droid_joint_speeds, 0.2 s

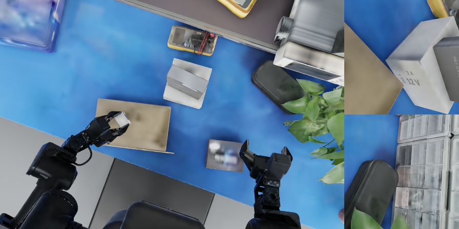R joints 23 -11 -11 -160 -24 83 -4, 352 -237 246, 79 11 -61, 15 -99 1, 107. L joints 48 22 8 -137 0 33 -33, 266 219 105, 60 -46 -65, -61 -79 0, 42. Camera 278 38 1279, 6 2 -100, 33 -94 0

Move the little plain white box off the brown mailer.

[0.00, 0.00, 0.00, 0.00, 0.00, 0.00, 0.00, 0.00, 0.04, 0.01, 0.09, -0.25, 0.04, 0.21, -0.05, 0.67]
